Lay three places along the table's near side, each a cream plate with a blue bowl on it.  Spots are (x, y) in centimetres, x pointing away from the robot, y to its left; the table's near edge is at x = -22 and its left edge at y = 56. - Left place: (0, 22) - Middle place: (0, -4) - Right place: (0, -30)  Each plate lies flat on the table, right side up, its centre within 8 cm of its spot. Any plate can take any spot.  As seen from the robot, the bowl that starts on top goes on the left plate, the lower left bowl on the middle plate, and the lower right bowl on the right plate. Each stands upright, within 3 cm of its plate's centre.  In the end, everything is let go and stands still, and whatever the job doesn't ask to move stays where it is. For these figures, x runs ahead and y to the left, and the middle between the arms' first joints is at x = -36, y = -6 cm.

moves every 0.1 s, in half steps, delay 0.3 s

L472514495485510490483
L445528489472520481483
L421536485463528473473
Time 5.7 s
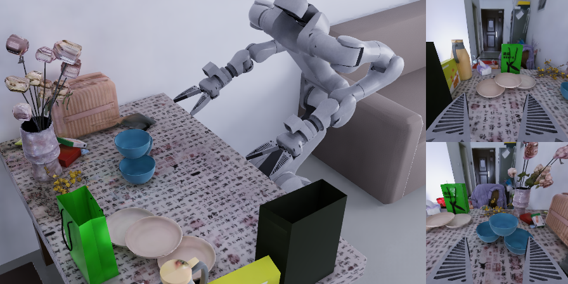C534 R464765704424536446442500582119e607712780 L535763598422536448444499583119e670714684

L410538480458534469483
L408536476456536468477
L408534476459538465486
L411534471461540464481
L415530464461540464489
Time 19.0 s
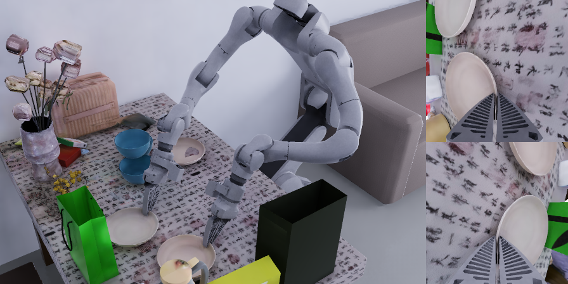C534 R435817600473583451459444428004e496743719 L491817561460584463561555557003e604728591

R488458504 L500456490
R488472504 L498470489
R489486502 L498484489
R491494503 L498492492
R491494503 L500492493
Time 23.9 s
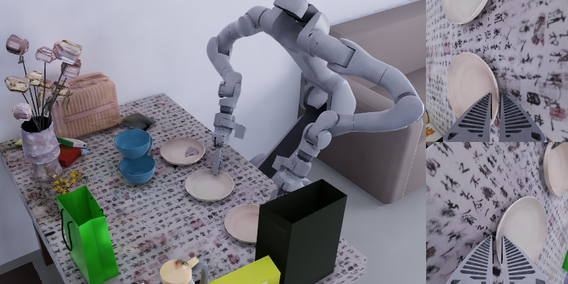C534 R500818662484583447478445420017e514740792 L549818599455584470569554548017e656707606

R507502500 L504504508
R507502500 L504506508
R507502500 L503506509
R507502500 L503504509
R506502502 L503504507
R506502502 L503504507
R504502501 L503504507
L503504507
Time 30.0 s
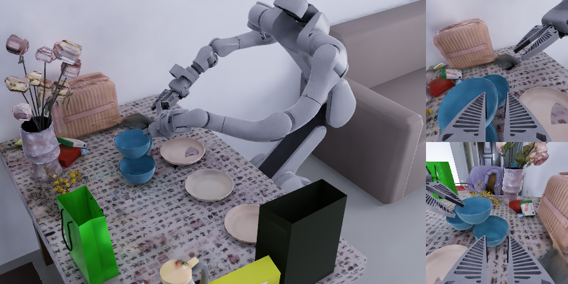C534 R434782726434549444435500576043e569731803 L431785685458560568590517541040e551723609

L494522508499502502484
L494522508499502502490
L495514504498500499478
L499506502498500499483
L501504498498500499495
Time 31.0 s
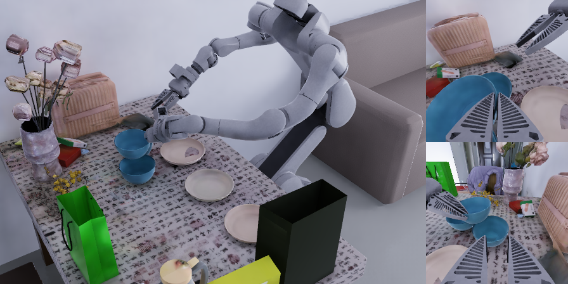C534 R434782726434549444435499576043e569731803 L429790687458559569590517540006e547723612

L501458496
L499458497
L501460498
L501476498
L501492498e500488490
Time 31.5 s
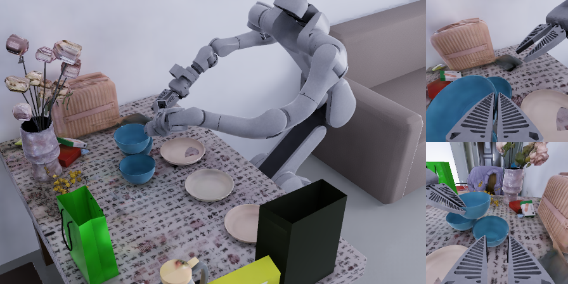C534 R434782725434549444435499576043e569731803 L429781687458560568590517540006e548721610

Le498490492
L499498494
hold
hold
hold
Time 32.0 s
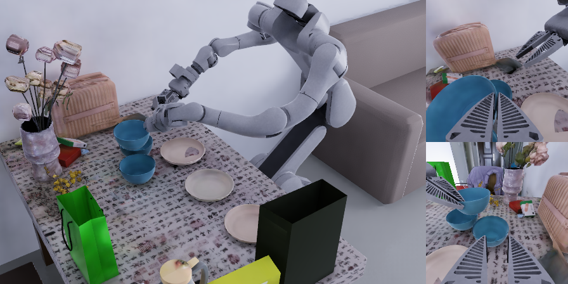C534 R434782725434549444435499576043e569731803 L429778687458560568590517540006e549720608

hold
L522506479500490500495
L542512459500482500495
L573526431499470497495
L593532416499462497495
L609540407501456496495
L616544407501454496495
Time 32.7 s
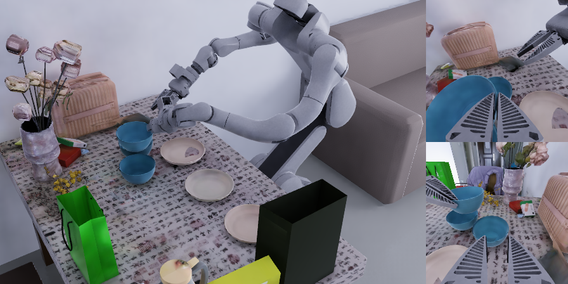C534 R434782725434549444435499576043e569731803 L435778679449560562584519551006e562726604

L621546411499454494495
L622546413500454493495
L621544418502454494495
L622544421502452494495e651538569
L624544424502450494495e645532586
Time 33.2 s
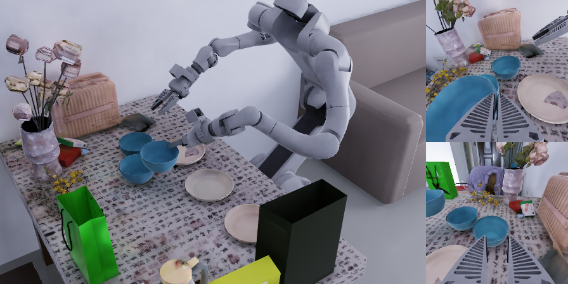C534 R434782725434549444435499576043e569731803 L459782653428560536556519581006e599740602

L620540422503450495495
L619536421503448495495
L617536420503446495495
L617532420503444495495
L617530417502444497495
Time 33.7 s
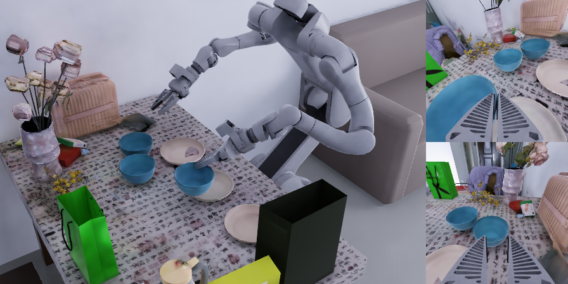C534 R434782725434549444435499576043e569731803 L486788628420561500515519597006e632746621

L615526416502444497495
L611522415501442498495
L583536435501456498495
L557552459501472498495
L532552478498486499495
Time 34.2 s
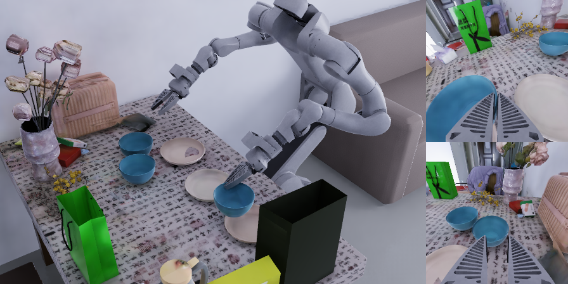C534 R434782725434549444435499576043e569731803 L513794605431562462467519592006e651745647

L514546490498494499495
L505540496
L504534498
L503518499500500500523
L503506499500500500523
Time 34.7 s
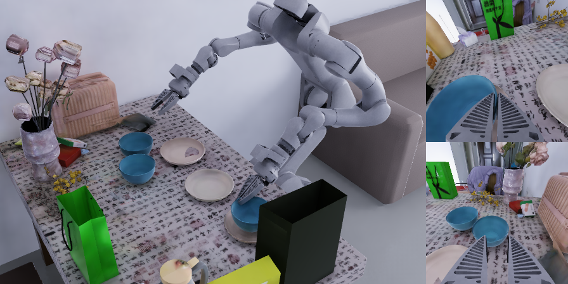C534 R434782725434549444435499576043e569731803 L520805600437563454455519587006e654743659

L502504497500500500518
L502502497
L503502499
hold
hold
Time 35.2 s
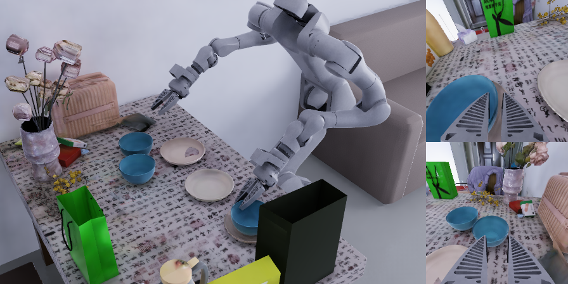C534 R434782725434549444435499576043e569732802 L520807600437563454455519587027e655743659

R494498498499506497500 L509476511
R489496495498512496500 L518450520
R484498492496518492500 L494444542500512500500
R481500489496522492500 L465448559500524500500
R479500488496522492500 L428466570499538502507
R479500488494524491500 L401482571498546503507
R478504490496524492500 L389490575499550502508
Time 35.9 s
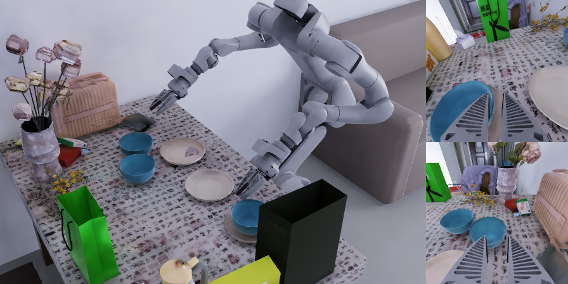C534 R431782725429551451445503583043e567736798 L518797608433562460462517591027e654742655

R479506488496524492500 L388488572499550502505
R479510488494524491500 L387486566498548503506
R479510488494524491500 L386488565497548505500
R479512488496524492500 L386486565497548505500
R479516488496524492500 L384482564498548506500
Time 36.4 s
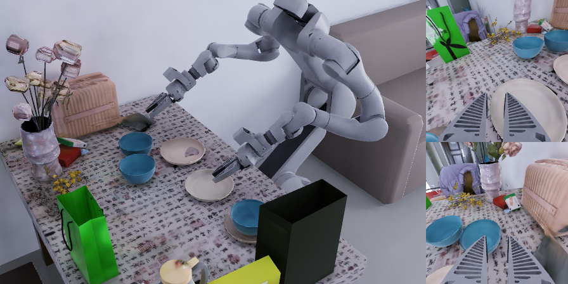C534 R425785723424556467467510594043e562749784 L490795632421561497508515598038e637747629

R481520489494524491500 L382480560498548506500
R482522488494524491500 L380480559497546505500
R482526488495518494500 L379480561497546505505
R483528489496514495500 L376476561498548506505
R485526497499510497500 L379478558500546507500
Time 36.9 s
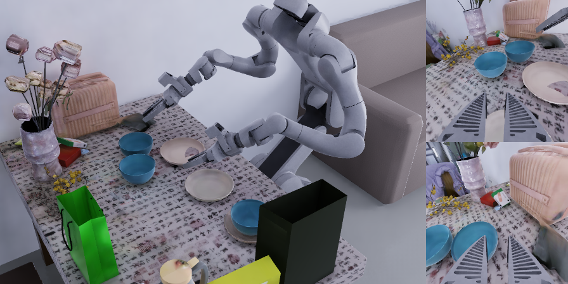C534 R421789721422560480487515598043e558756769 L466795651425560529546515588039e611746611

R486524495 L384480557500542507500
R488520499 L415500539498524506500
R492516497 L444518518497508505500
R495508497 L476520508
L489506502
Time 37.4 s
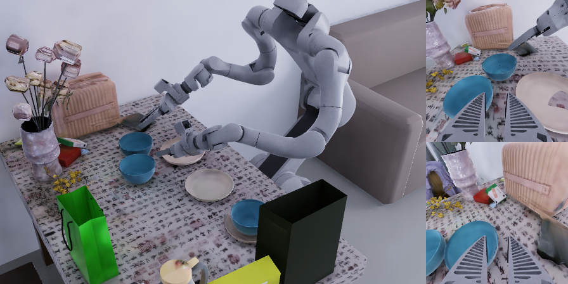C534 R417796719423562484493517598043e556759761 L441794667438557554573516566043e579739603

L496500499
hold
hold
R489518498 L489518502
R480538494 L478536507
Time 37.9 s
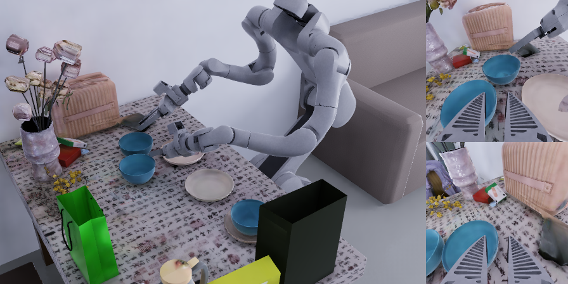C534 R416798719423561484493516598043e555759761 L438798668439557554574517565043e572738606

R480540494 L476538510
R483536493 L479534510
R487528494499500502486 L483526508500500500487
R489522495500500500486 L487520505500500500487
R489520498500500500482 L489518505499500502482
R491518496500500500491 L489518505499500502490
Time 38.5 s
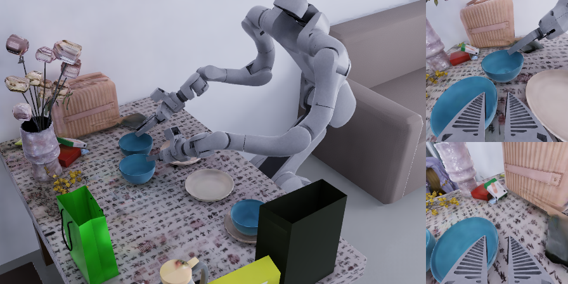C534 R412806717422561484493517598036e554759761 L434806670439557554574516566036e569738609

R496510499500500500478 L493510503500500500478
R498502499500500500483 L497504501500500500483
R500500500500500500494 L500502500500502500494
R500500500500500500494 L500502500500502500495
R500502500500500500494 L500502500500500500495
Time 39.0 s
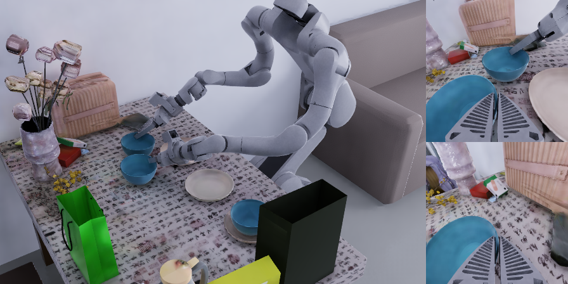C534 R411809717422561484493517598007e553759761 L432809671438557554574517566006e566738610

R500484500 L502484501
R500468500 L502468501
R499456502 L501460498
R499456504 L501460498
R501458503 L499456497
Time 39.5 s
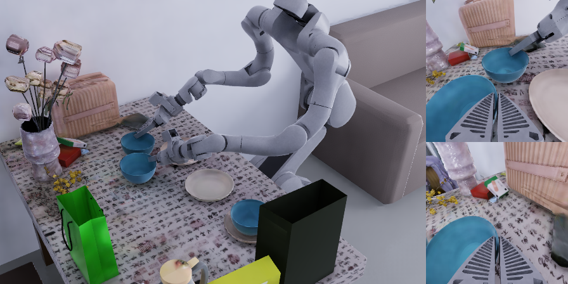C534 R411806716422561484493516598007e552760760 L432805672438557555574517565006e566738610

R501460503 L499458497
R499474502 L499474497
R499490502 L499490497
hold
R502500504
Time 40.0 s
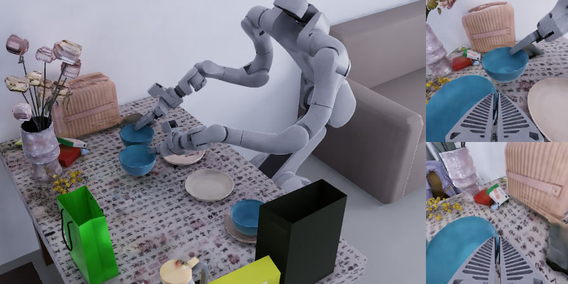C534 R411797716422561484493516598007e550760758 L432797672438557555574517565006e567737608

R502500504
R499500504
R499500504
R501500506
R501500506
R502500504
R502502504
R502502504
R502502504
R502502504
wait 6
R520500499501492498494 L524504492498486499495
R541500496501486498494 L551506486498472499495
R566500492501478498494 L589520483501458496495
R583502491501472498494 L611524479502448494495
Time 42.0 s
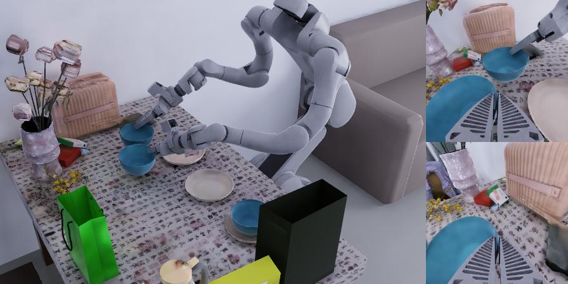C534 R412796717423561483492517598007e552759761 L432795670436557552571517568006e573740609

R601504494502468497494 L631524482500444493495
R609504492503466495494 L638522485501442491495
R610502490503464495494 L640514489503444492495
R610500490502464497494 L639506488504442493495
R588516495504472498494 L635502490504446493495
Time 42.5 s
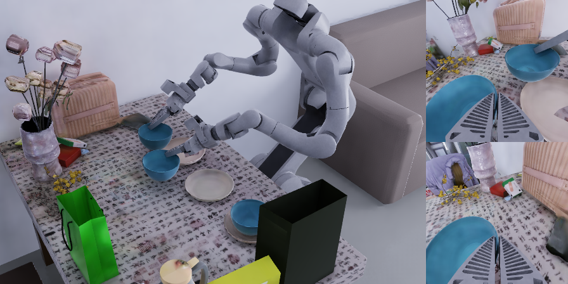C534 R433796714430563465468516593007e563752777 L457796662421559518534517592006e600753623

R564530498504480498494 L630502497506450495495
R534538496501490498494 L586528498505468496495
R516542498 L544552506504484498495
R504536498 L519552501498492499495e534488532
R502530497 L508542503e520492521
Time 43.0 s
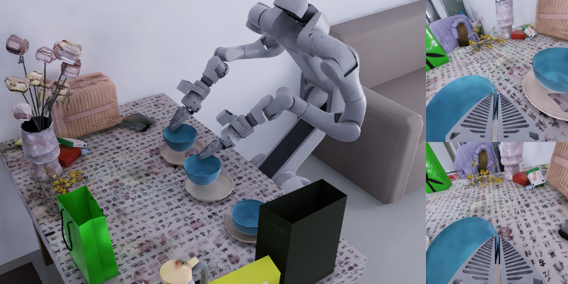C534 R451800712440565453450516585006e572740792 L485797658422561485493515599006e626758650

R501526496 L502532501
R501524496 L501528498
R501512496499498502523 L502518501500500500523
R499504494499498502523 L501508503502500501523
R501504496500498500518 L501502503500500500518
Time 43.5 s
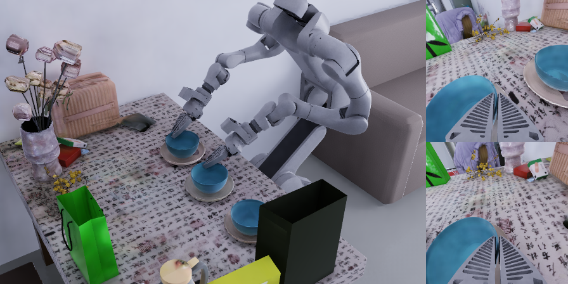C534 R452808713441565453450516585006e574738793 L487807658423562482489516598006e633756656

R502502497 L502502504
R503500495 L502502504
R502502497
R502502497
R502502497
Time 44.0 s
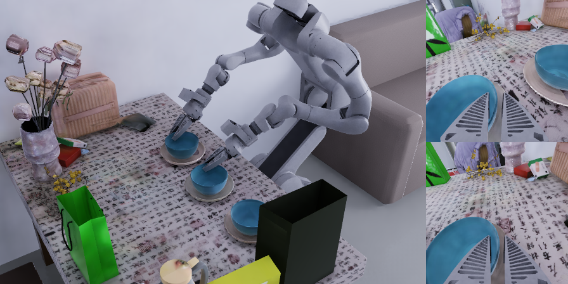C534 R451808712440565452449516585027e574738793 L488808658423561482489515598027e633756656

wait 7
R506472509 L511474505
R514446519 L524448511
R530430530500500500512 L540428513502500501511
R544424539500500500512 L553422514502502501511
R549440535499500497518 L551436513502502501518
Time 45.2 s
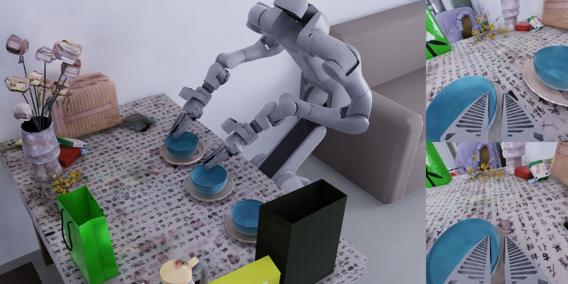C534 R452802714440564452449516584027e576736794 L490803659423561482489516598027e635755657

R545458530499502497514 L545452509502502501514
R526480518501502498508 L525476505502500501508
R509494508 L511494502e513492509
R501498503
R499500504 L498498503
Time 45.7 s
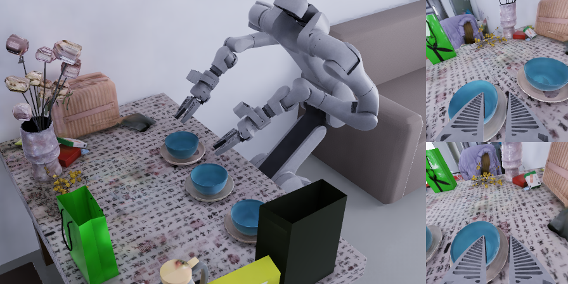C534 R461789720440564452449516585049e584726798 L500789662422561483490514598049e641752657

R499500504 L498498503
R499500504 L496496502
R499500504 L497496501
R499500504
hold
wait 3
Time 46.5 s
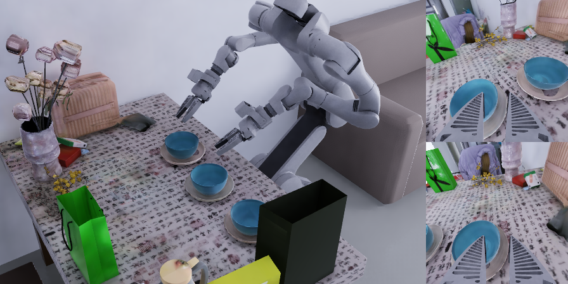C534 R461789721440564452449516585049e585725798 L501789662423561483490514598049e642751658

hold
hold
hold
hold
hold
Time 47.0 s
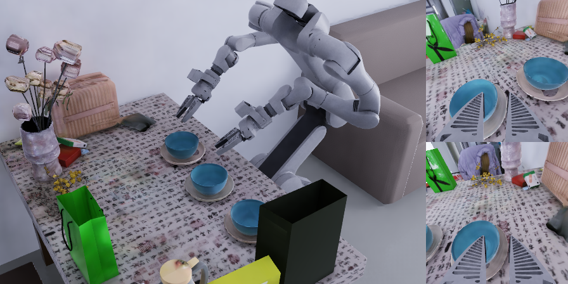C534 R461789721440564452449516585049e585725798 L500789662422561483490514599049e642751658

hold
hold
hold
hold
hold
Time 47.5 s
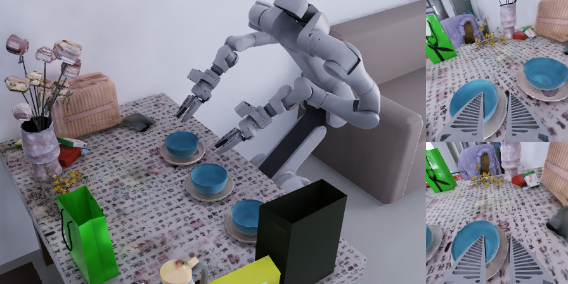C534 R461789721440564452449516585049e585725798 L500788662422561483490514599049e642751658

hold
hold
hold
hold
hold
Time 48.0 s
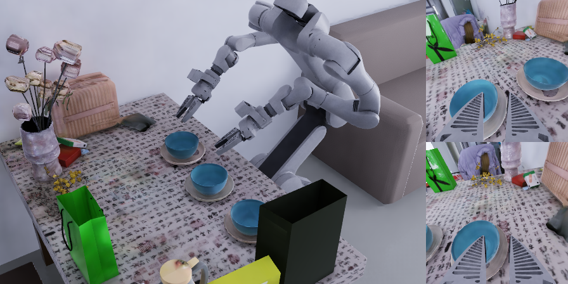C534 R461789721440564452449516585049e585725798 L500788662422561483490514599049e642751658

done
